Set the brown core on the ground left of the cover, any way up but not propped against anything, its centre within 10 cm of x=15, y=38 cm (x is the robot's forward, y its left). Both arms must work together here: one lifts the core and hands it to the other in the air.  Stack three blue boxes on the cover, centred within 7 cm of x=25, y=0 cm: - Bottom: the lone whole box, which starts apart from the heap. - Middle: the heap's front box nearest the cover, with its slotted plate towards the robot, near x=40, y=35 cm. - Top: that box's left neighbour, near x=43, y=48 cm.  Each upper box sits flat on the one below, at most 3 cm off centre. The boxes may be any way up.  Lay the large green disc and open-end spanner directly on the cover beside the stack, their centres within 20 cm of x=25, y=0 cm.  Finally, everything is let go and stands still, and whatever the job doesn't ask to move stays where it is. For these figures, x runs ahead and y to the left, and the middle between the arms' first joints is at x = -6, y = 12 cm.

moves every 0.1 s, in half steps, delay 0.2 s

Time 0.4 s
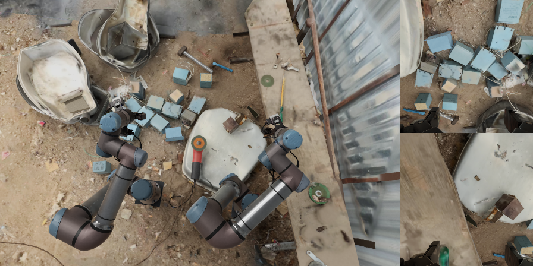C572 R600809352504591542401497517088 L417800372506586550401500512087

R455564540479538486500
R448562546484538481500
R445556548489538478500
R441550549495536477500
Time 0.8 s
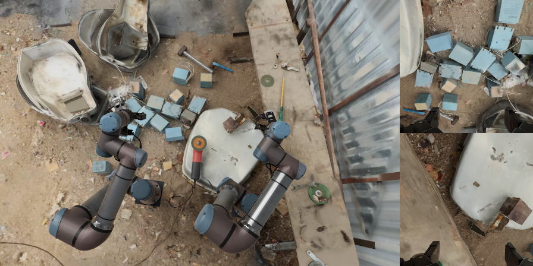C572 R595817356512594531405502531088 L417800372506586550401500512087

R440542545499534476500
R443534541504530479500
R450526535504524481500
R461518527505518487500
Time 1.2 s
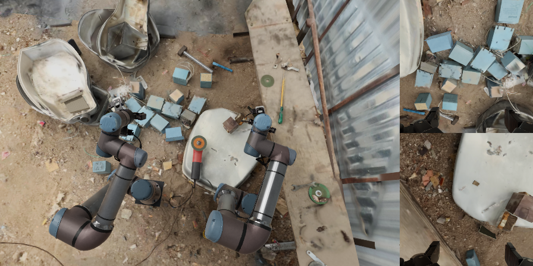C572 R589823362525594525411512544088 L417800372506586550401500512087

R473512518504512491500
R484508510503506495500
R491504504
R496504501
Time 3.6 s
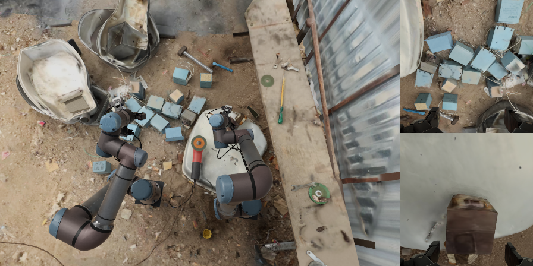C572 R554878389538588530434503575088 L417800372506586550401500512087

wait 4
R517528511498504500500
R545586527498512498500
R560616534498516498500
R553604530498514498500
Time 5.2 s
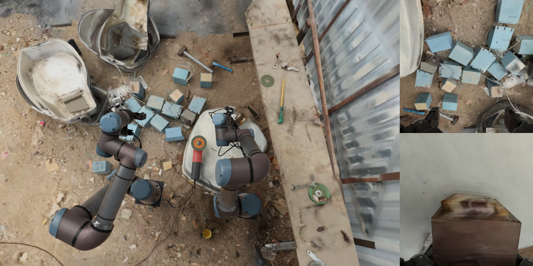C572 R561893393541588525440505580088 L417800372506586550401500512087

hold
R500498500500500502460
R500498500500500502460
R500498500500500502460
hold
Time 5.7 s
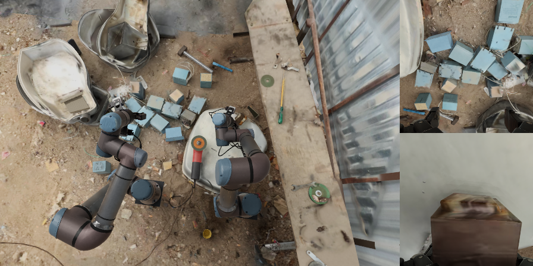C572 R561893393541588525440505580088 L417800372506586550401500512087

R499500496500500500460
R499498496500500500460
R499500496500500500460
R499502496500500500460
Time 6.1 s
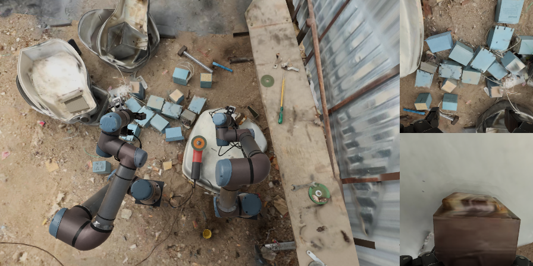C572 R561892394540588526440504580077 L417800372506586550401500512087

R499502496500500500460
R499502496
hold
hold
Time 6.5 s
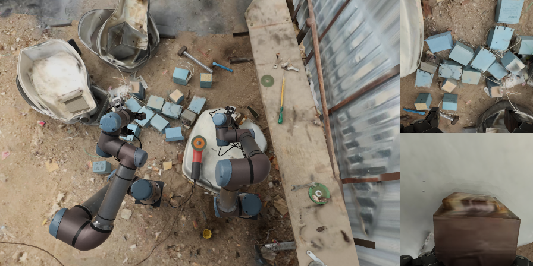C572 R561892393540588526440504580076 L417800372506586550401500512087

hold
R500498498 L513500503498498490500
R500494498 L524500507496496480500
R500490498 L535498511494494473500
R500490500 L533498511495494475500
R498480502 L537496511494492471500
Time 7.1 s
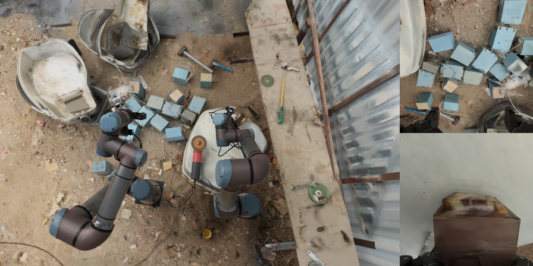C572 R561892393540588526440504580076 L418800372508587549401503512087

R499470504 L539496512493492469500
R499462504 L544496513493492467500
R499464506 L537496511494494471500
R499460506 L535496511494494473500
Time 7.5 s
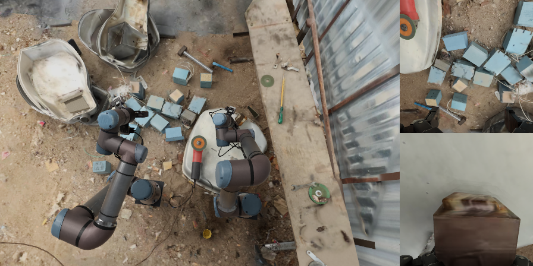C572 R561891392540588525440504580076 L423800374519586547402517508087

R499456506 L533496511495494475500
R501450506 L533496511495494475500
R501446506 L533496511495494475500
R501448506 L531496510495494477500
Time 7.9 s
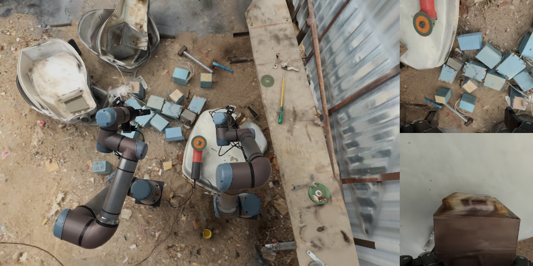C572 R561887392540588525440504580076 L427799375526585546404527505087

R497448507502498502490 L526498509495494478500
R493448508503496504490 L524500507496496480500
R491446508504494507490 L522500508496496482500
R489446508504492509490 L522500506496496482500
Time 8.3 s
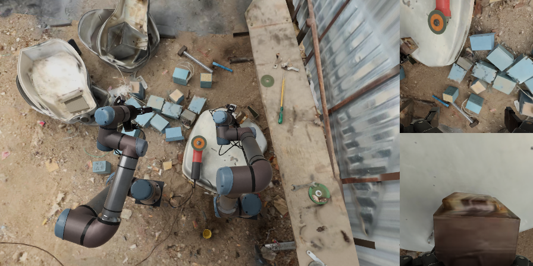C572 R561882392540588525440504580076 L431799376534583545407537502087

R489444508504490511490 L522500506497496484500
R489444508504490511490 L522500506497496484500
R489444508504490511490 L520500506497496484500
R489446508504490509490 L520500506497496484500
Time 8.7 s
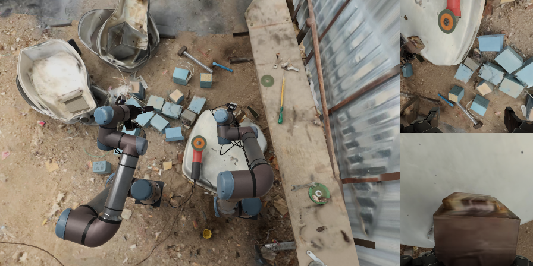C572 R560877392536589527437501578076 L433799377539581544410543500087

R488446509504490511490 L520500506497496484500
R488446509504490511490 L520500506497496484500
R486446509504490511490 L520500506497496484500
R486444509504490511490 L520500508497496484500
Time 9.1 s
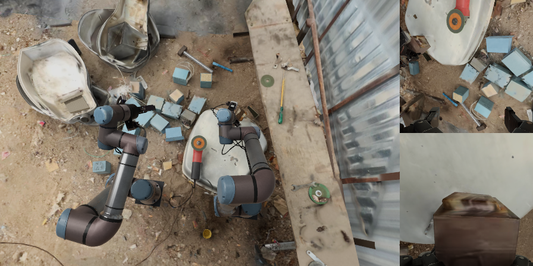C572 R558871393530591529434498575076 L436799377543579544413549498087

R486444509504490511490 L520498508497496484500
R486444509505490513490 L520498508497496484500
R485444507505490513490 L520498508496496482500
R487448507504490511490 L518500506495496485500
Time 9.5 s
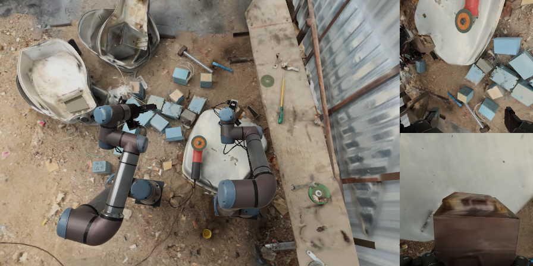C572 R556866393524592531431494572076 L438799378548576543416555496087

R485448507504490511490 L520500506495496485500
R486448509505488513490 L522500506495496485500
R484446510505488513490 L522500506496496482500
R482446510505488515490 L524498507496496480500
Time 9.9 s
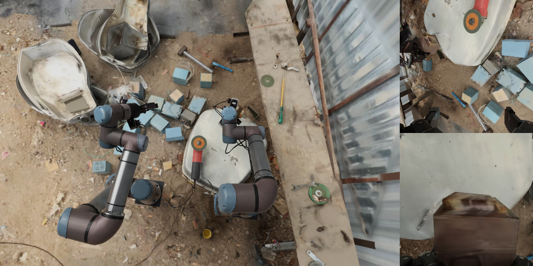C572 R554860393518593533429489569076 L440798379552574543420560494087

R482444510505488515490 L524498507496496480500
R482444510508486517490 L524498507496496480500
R484450510507488513490 L520500506497496484500
R484450510507488513490 L520500506497496484500
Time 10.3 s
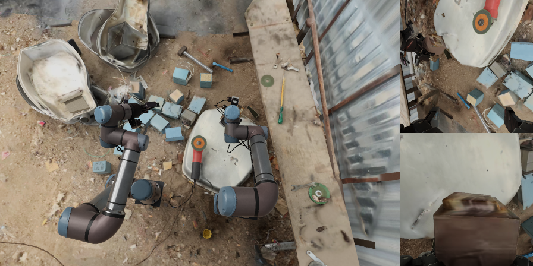C572 R552855394511593535426484566076 L443798380557570543425566492087

R481450508505488513490 L522500508496496482500
R481448508505488515490 L522500508496496482500
R479448508505488515490 L524498507496496480500
R480446510506486517490 L524498507496496480500
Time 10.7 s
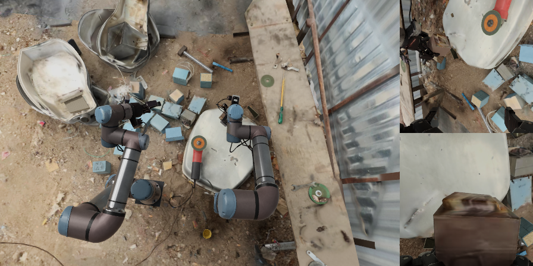C572 R550850394503593537424478562076 L446798381561567543430571489087

R480446510506486517490 L524498507496496480500
R482452510505488513490 L520500506497496484500
R481450508505488513490 L522500508497498484500
R481450508507488513490 L524500509499498484500
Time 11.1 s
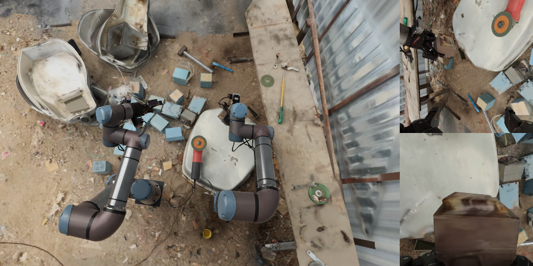C572 R547844395494592538423471557076 L449798382566562543437576487087

R481448508507488515490 L528498508501500484500
R479446508507488515490 L531498510502500481500
R479444508506486517490 L533498509502502481500
R479444508506486517490 L533498509502502481500
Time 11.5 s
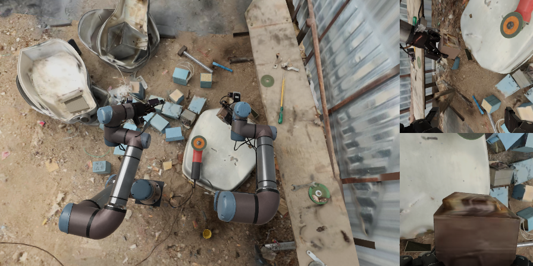C572 R545840396487591539422466552076 L452797383570558543442580486087

R481450508505488513490 L528498508503502485500
R481450508505488513490 L528498508503502485500
R481450508505488513490 L530498508505502485500
R481448508505488515490 L533498509506504482500
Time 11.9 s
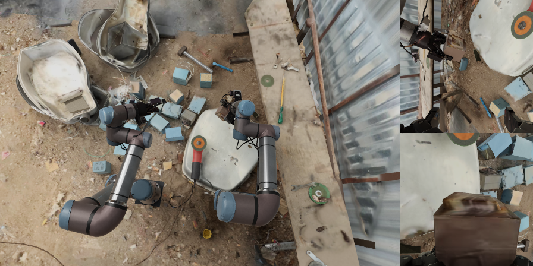C572 R542835396479589539422460548076 L456797384574552543448584487087

R479446508505488515490 L535498511506504482500
R479444508508486517490 L537498511506506482500
R479444508508486517490 L537498511506506482500
R481450508507488515490 L532498508507504484500
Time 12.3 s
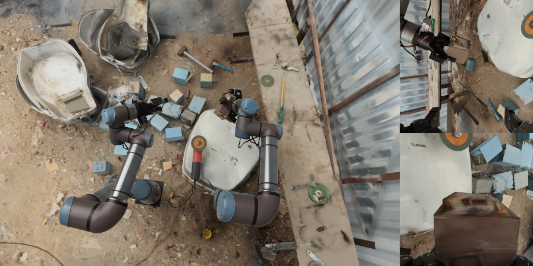C572 R540830397472588539422456544076 L459797385577546543453588490087

R481450508505488513490 L532498508507504484500
R481450508505488513490 L533498509507504484500
R481448506505488515490 L535498509507504484500
R479446506505488515490 L537498511506506482500
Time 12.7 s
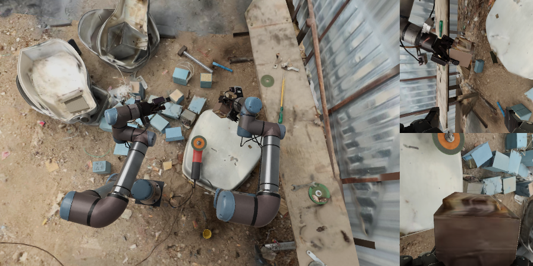C572 R538825397465585539423450539076 L463796386581540543459591493087

R479446506506486517490 L537498511506506482500
R479444506506486517490 L537498511506506482500
R481452508505488513490 L532500508507504484500
R481452508505488513490 L530498508507504484500
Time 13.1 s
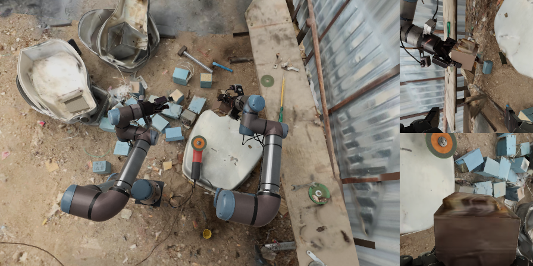C572 R535820397457582538424445534076 L467796387585533542465594497087

R481452508505488513490 L530496508507504484500
R479450508505488515490 L532496508507506484500
R479448506506488517490 L535494509506506482500
R479446506506486517490 L535494509506506482500
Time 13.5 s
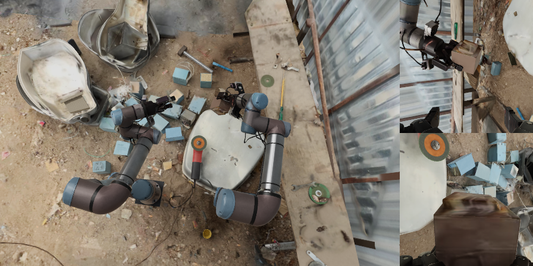C572 R533814398450578537426439529076 L471796389588525542473596501087

R479446506506486517490 L535494509506506482500
R481452508505488513490 L530494508507504484500
R481452508505488513490 L530492508507504484500
R481452508505488515490 L530490508507504484500
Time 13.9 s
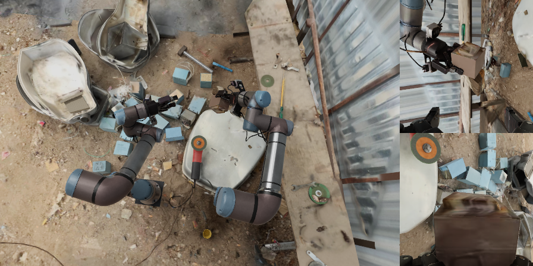C572 R531809398444575535429434525076 L475795390590518540479598503087

R481450506505488515490 L530488508507504484500
R479448506506488517490 L530486508508506482500
R479448506506486517490 L530486508508506482500
R479446506506486517490 L530486508508506482500
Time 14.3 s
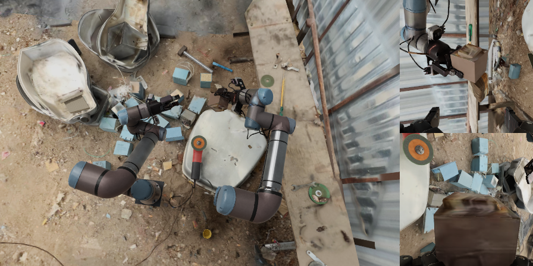C572 R528805399438571533432430521076 L478794391591511539485599507087

R481454506505488515490 L528488506507504484500
R481452506505488513490 L526486507505504485500
R481452506505488515490 L526484507503502483500
R481450506505488515490 L526482509503502483500
